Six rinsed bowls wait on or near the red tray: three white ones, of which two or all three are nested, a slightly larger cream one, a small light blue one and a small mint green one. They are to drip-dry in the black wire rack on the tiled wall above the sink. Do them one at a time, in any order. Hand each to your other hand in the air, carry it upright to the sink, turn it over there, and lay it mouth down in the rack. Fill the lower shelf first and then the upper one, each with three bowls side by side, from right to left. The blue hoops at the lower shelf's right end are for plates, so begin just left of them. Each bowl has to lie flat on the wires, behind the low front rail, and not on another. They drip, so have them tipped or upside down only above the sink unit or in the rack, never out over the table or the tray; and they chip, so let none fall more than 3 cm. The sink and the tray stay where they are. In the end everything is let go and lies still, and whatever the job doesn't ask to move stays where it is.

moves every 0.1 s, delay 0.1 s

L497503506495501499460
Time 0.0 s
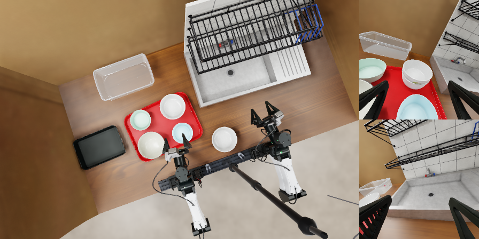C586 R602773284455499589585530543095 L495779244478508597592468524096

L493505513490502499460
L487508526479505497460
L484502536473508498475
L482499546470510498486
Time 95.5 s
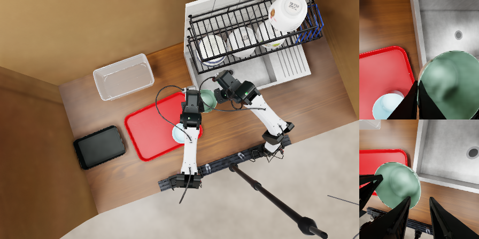C586 R548765296475596510590519540032 L520776289512590541597481514004

R496518499
R496521498499500501500
R496519499
R497517499
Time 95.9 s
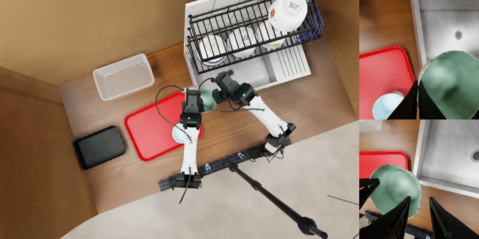C586 R546771296473596511589520541032 L520776289512590541597481514004

R499509499
R500504498
hold
hold
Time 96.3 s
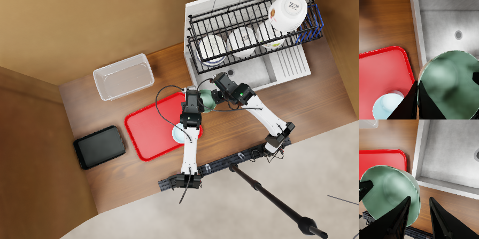C586 R546774296473596511589520541032 L520776289512590541597481514004

hold
hold
R500500499500501500467
R500500499500501500467
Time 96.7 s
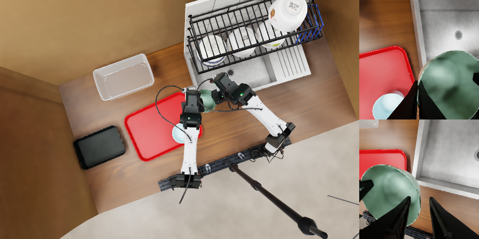C586 R546774296473596510589520541010 L520776289512590541597481514004

R500499500500501500490
hold
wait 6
R499499500500502500508 L500499500500500500529
L500499500500500500529
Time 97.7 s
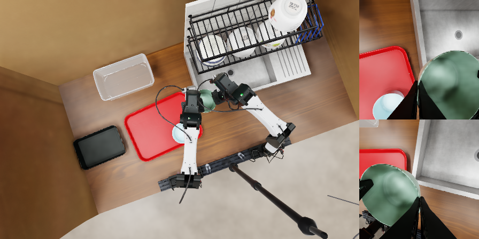C586 R546774295473596510589520540003 L520776289512590541597481513013

L500499500500500500518
R500499502
R500499502501497500500
R500499502501497500500
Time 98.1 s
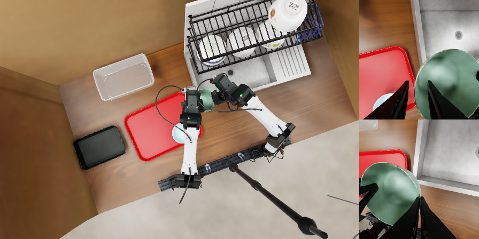C586 R546774295473596510590521538003 L520776288512590541597481514031

R500499502501497500500 L500491498
R500499502 L500482497
L491468492
L482459487
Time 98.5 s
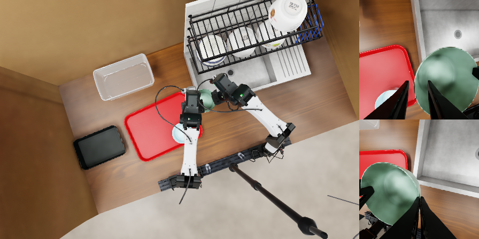C586 R545773295473596511589521540003 L520771286512591540597481514031

R508498508502499499500 L466477476503499500500
R515496514504499498500 L452497469504498500500
R530486527512497494500 L456531457500498500500
R543476538518496491500 L468553455498499500500
